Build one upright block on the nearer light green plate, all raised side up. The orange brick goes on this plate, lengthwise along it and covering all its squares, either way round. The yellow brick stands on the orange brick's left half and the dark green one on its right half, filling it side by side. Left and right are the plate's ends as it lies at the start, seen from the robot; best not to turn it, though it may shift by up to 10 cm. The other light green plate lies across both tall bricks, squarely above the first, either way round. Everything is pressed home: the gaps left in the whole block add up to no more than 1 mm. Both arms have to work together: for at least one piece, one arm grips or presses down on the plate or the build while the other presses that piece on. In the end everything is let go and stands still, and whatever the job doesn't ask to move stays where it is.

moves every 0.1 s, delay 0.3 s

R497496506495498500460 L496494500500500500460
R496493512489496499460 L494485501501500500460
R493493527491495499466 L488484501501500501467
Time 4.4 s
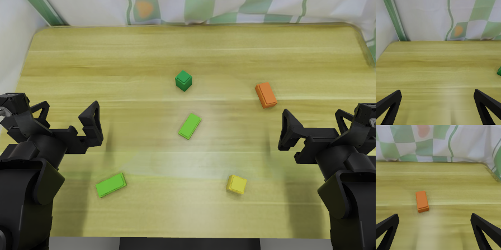C571 R561589289503539592600498498100e570583170 L441588293499538593600500501099e431583173

R491499535492494498487 L482484501502500502488
R493512528490496498500 L482487502503500502500
R494522524488496498500 L483489502
R492526525487495498500 L484491502
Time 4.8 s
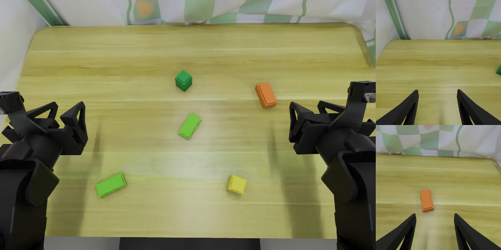C571 R558588294498551586600498504052e570583178 L439587293500540592600499501052e429583173

R495521523489496498500 L484492502
R498518520489496498500 L482495502
R499520516488496499500 L484497502
R501520515489497498500 L483498501
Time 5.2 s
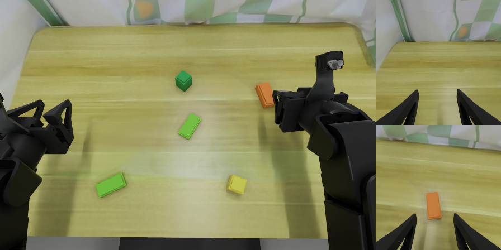C571 R553595304493564577599497511051e571582192 L434585293500539592600500501052e425582172

R504511510494498498500 L489500501
R504511506493498498500 L490502501
R504512505492498498500 L490504501
R504509509493497499500 L487504501
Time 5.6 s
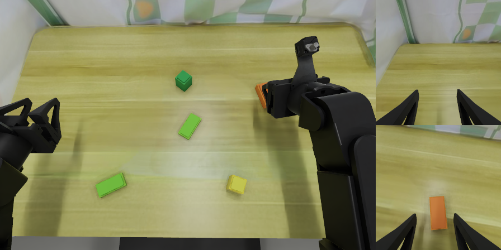C571 R550600310489573568598499518051e572580202 L429584293500537593600500501052e422581172

R504507508493498499500 L488503500
R508508505494499498500 L491502500
R506509503495499498500 L493504500
R507510502495499498500 L494506501
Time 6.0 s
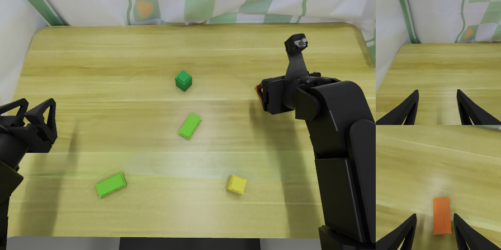C571 R549604311486579560597500522051e572578206 L426585293500537593600500500052e421581172

R507509502494499498500 L495508500
R507506503496500499500 L495506500
R507502503 L496503499
R507502501 L496501499
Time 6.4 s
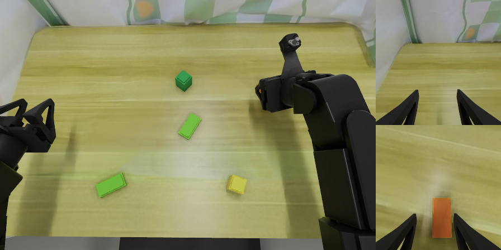C571 R548607312486583554597501525051e573577209 L425586294500537593600500500052e420580172

R507501501 L496501499
R507501501 L496500499
R507501501 L496501499
R506501501 L497501499
R502500501
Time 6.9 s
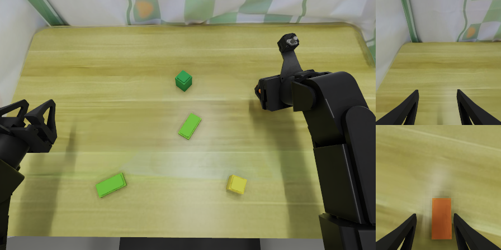C571 R549608312485584552597501525051e573577211 L425587294500537593600500500052e420580172

hold
hold
hold
hold
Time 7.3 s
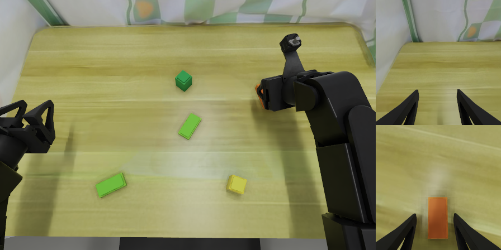C571 R550608312486584552597501525051e574576211 L424587294499537593600501501052e419580172

R502506501
R504512502
R504516500
R502516499
R500513499
R500511499
R500507499
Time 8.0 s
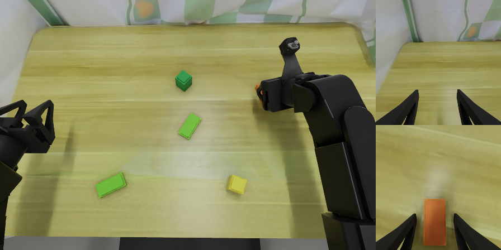C571 R551612313486584552597501525051e574576211 L424587294499537593600501501052e419580172

R500505499
R500502499
R500502499
hold
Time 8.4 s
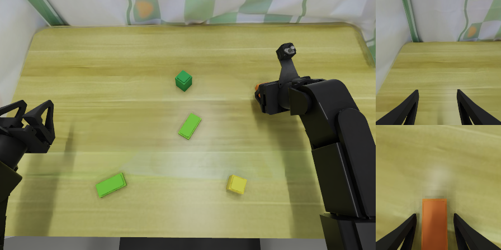C571 R551615313485584552597502525051e574576211 L424587294499537593600501501052e419580172

hold
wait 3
R499501499500500499466
R499501499500500499466
R498500499500500500480
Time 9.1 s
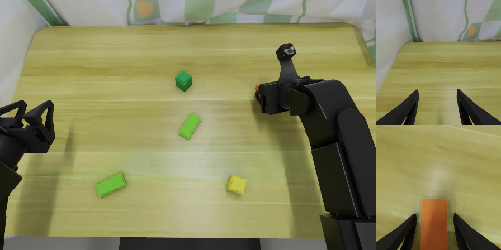C571 R551615313486584552597501525051e574576211 L424587294499537593600501501052e419580172

R498500500500500500489
R499500500500500500490
R500500500500500500490
hold
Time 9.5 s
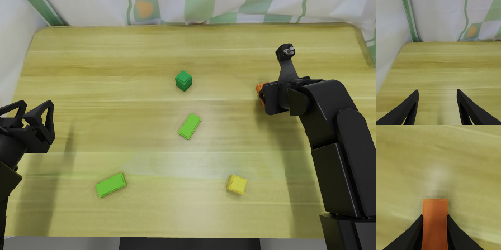C571 R551615313486584552597500525029e575576211 L424587294499537593600501501052e419580172

hold
R491492495500493500490
R483484491500486500490
R475483486501484501490
R476484484501485500490
R480491485500488500490
R477492485501487501490
R474491482500485501490
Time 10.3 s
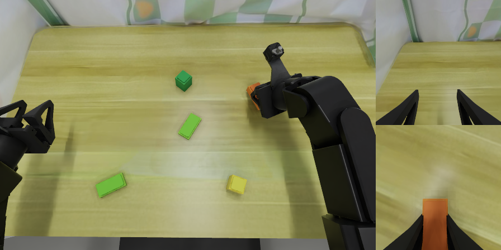C571 R543611309477585548591500542028e575576211 L424587294499537593600501501052e419580172

R479493484500488500490
R478493485501488500490
R474492482500485500490
R476494484500487501490
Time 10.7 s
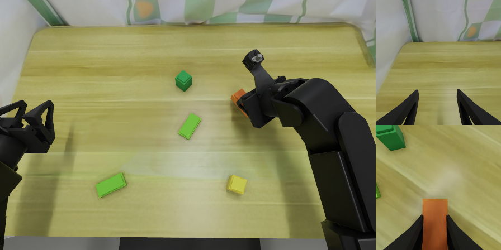C571 R532608303468585543581500559028e576576210 L424587294499537593600501501052e419580172

R476494485500488501490
R473493483500485501490
R474492485501487501490
R474491487501487501490
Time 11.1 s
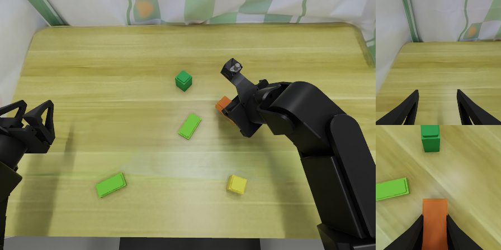C571 R523606297461585536569500573028e576576211 L424587294499537593600501501052e419580172

R469489485501485501490
R472490488501487501490
R468488487501487502490
R464488485500485502490
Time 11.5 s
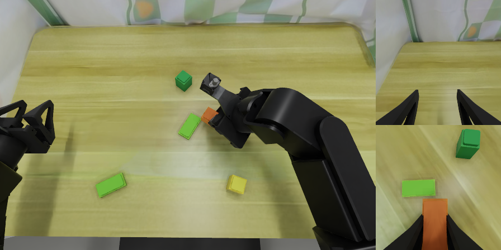C571 R514605290456586528553500585028e575575212 L424587294499537593600501501052e419580172

R467489487500486503490e495494515
R467490487501486502490e495493517
R469492484501485501490
R474493486500487501490
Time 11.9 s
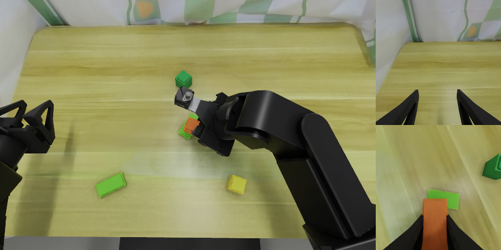C571 R503603284451585518536500593028e573574215 L424587294499537593600501501052e419580172

R470494486499487501490
R466493484499485501490
R469493486499487502490e490491519
R469494485499487502490e490489521
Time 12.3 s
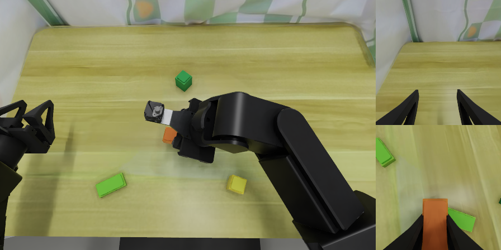C571 R493601278448585510517499599028e571572221 L424587294499537593600501501052e419580172

R471496484500484500490
R474496486500487500490
R467494484499487501490
R466494482499484502490
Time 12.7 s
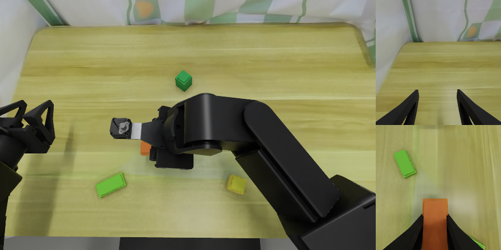C571 R482599272447585499497499600029e567569227 L424587294499537593600501501052e419580172

R471496486499487501490e482486521
R472497487499488501490e482485521
R476500486500486499490
R474500486499488500490
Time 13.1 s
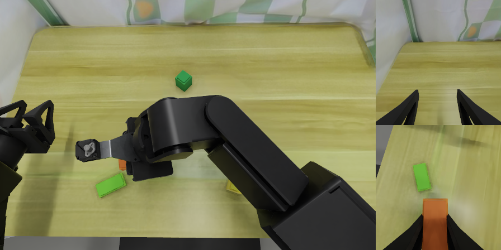C571 R470598265448585489477499597029e559566233 L424587294499537593600501501052e419580172

R480497491499493501490
R489504495499497500490
R493509496500497500490
R492510494e494494506
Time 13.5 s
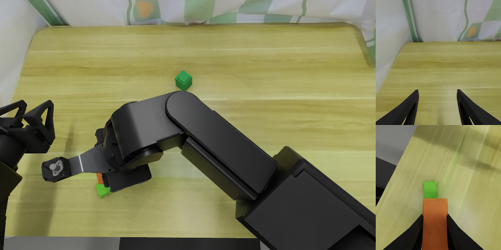C571 R461598260450584480461499592029e553562239 L424587294499537593600501501052e419580172

R490505493499497500490e494494507
R495504497501497499490
R494503500
R493502497
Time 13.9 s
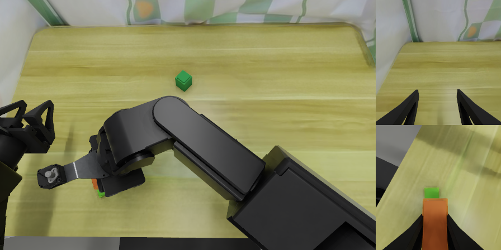C571 R459601257451584477458500591029e551561240 L424587294499537593600501501052e419580172

R492503495
R493505495e496496503
R495505494e498496504
R499503497
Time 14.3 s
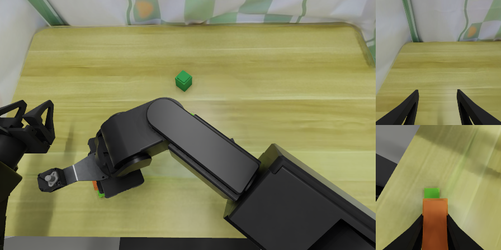C571 R458603258452585478457499590029e550560241 L424587294499537593600501501052e419580172

R500498503
R500497503
R500498502
R499498502
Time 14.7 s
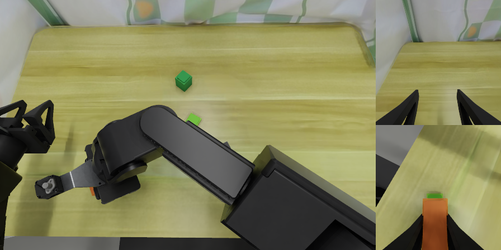C571 R456605255452584477456499590029e549560241 L424587294499537593600501501052e419580172

R500499502
hold
hold
hold
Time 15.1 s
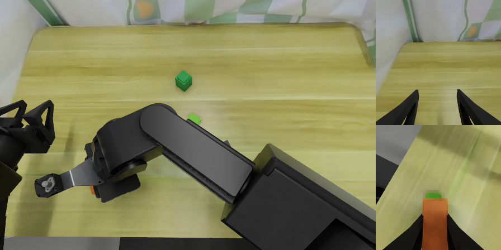C571 R456605256452585477456499590029e549560241 L424587294499537593600501501052e419580172

R499505498
R498510497
R499516496
R499517494
R498512492
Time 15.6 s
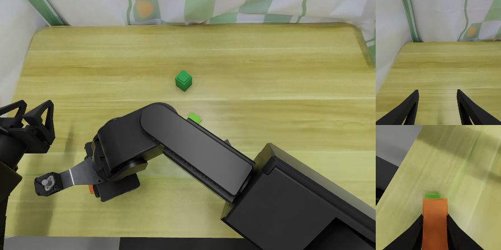C571 R456605256451584477457499590029e549560242 L424587294499537593600501501052e419580172

R496509491
R494508492e496498502
R495507493e496497503
R498505495
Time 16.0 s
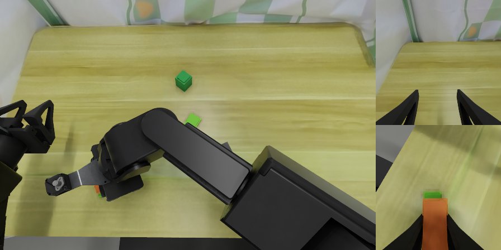C571 R456609256451584478457499590029e549560241 L424587294499537593600501501052e419580172

R497500500
R497500500
R497500499
R497500498
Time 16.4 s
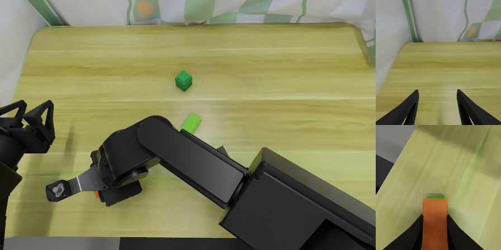C571 R455612254452584477457500590029e548560241 L424587294499537593600501501052e419580172

R497499499
R497500499
R497501498
R500502499e500495505
R503503501e503495505
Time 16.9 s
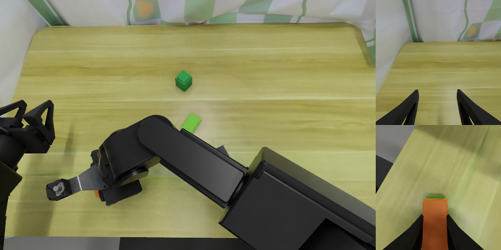C571 R455612254451584477457500590029e548560242 L424587294499537593600501501052e419580172

R508505502500500498490
R509506502500501497490
R508506501
R507505501
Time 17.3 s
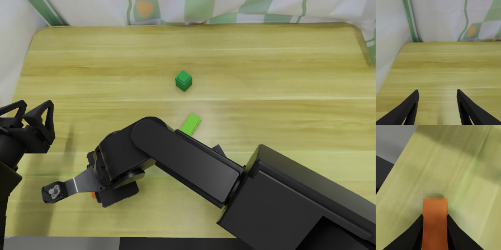C571 R454612253451584477456499590029e547558243 L424587294499537593600501501052e419580172

R507505501
R507505501
R507505501
R507505501
R506505501
R506504501
R505504502
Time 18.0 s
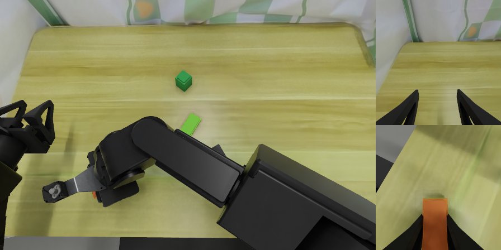C571 R454612253452585477456499590029e547558243 L424587294499537593600501501052e419580172

R505503502
R504503501
R503503501
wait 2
R502503499
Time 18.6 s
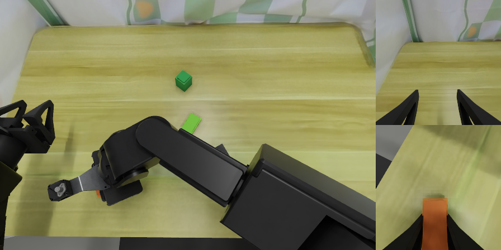C571 R456613254453585477457500590029e548558243 L424587294499537593600501501052e419580172

R504506499499501498490
R504506499
R505509499
R506511499500500497490
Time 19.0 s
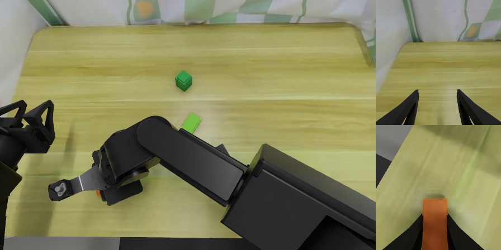C571 R456613254452585477457500590029e548558243 L424587294499537593600501501052e419580172

R508514499500500496490
R508516499500500496490
R508516499500500496490
R508516498500501495490
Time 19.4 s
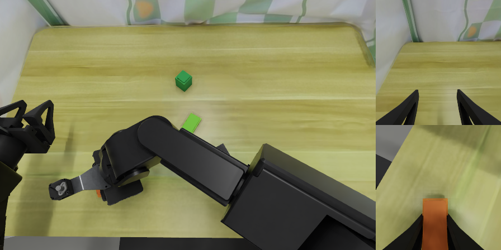C571 R456613254452585477457501590029e548558243 L424587294499537593600501501052e419580172

R509516498500501495490
R508516498500501495490e501499501
R508515498500501495490e501499501
R510516497500500495490
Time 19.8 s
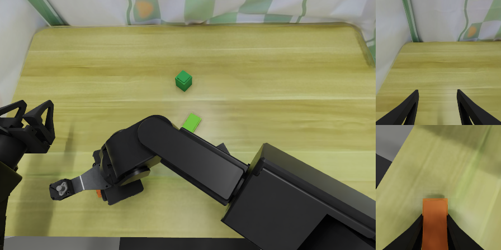C571 R456613254452584476456500590029e548558243 L424587294499537593600501501052e419580172

R510516497500500496490
R510516497500500496490
R505507499500500499490
R500500500500500502490
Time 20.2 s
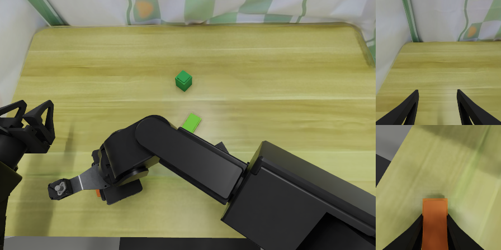C571 R455613254452585477457500590029e548557244 L424587294499537593600501501052e419580172

R500497500
R501495500
R502492499
R504490499
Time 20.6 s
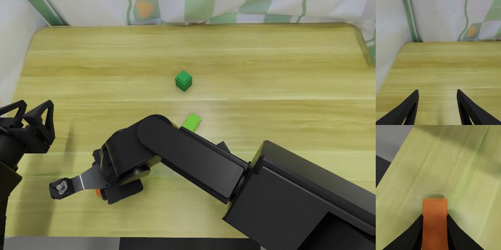C571 R455613254451584477457500590029e549557244 L424587294499537593600501501052e419580172

R506490498
R508492497
R508493497499499503490e513499500
R506494496499499503490e511499500
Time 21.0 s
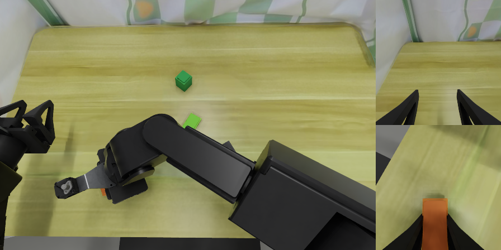C571 R459613255453586478457500590029e551557244 L424587294499537593600501501052e419580172

R503494496
R499494496
R498496496
R498498496
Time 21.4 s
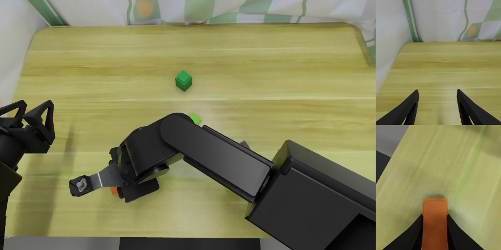C571 R464613255453585477458501591029e556557244 L424587294499537593600501501052e419580172

R499499496
R498500496
R497502496
R496501495
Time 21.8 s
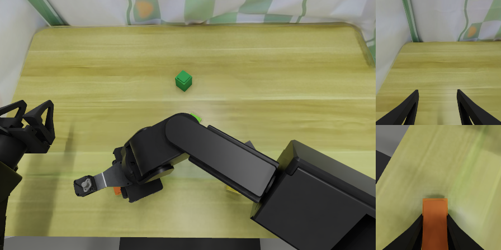C571 R465613255452585477458501591029e558557244 L424587294499537593600501501052e419580172

R496502495
R497502495
R497502495
R497502495
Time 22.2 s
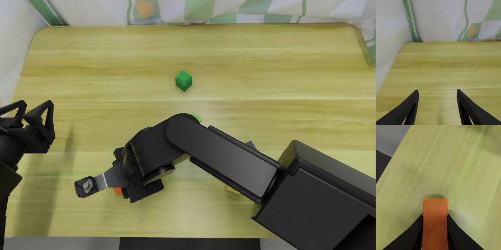C571 R465613255451584477457500590029e558557244 L424587294499537593600501501052e419580172

R497502495
R497502495
R497502495
R497501495
R497501495
R498501497500499501523 L510495497498506502500
R500500500500499501523 L520490494497512503500
R502488502500500500517 L529488490498515505500
R501474502 L536491488498516506500
